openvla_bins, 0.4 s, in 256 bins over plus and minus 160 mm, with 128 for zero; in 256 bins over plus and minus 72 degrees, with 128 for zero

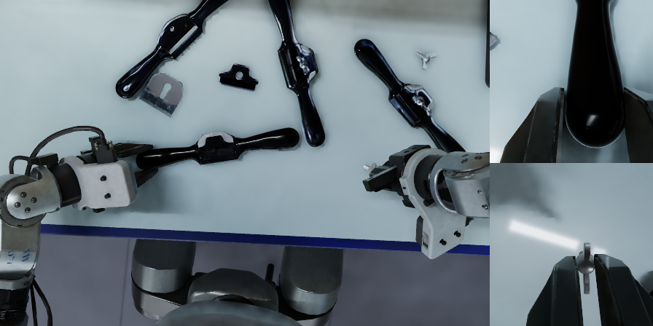R 164 12 668, -30 -4 95, -89 37 -27, 7. L -126 -3 706, 73 -25 64, 15 97 21, 26. Camera 704, 1 22 -97

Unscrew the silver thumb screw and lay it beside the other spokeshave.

162 126 147 119 114 144 0 128 128 128 128 128 128 0
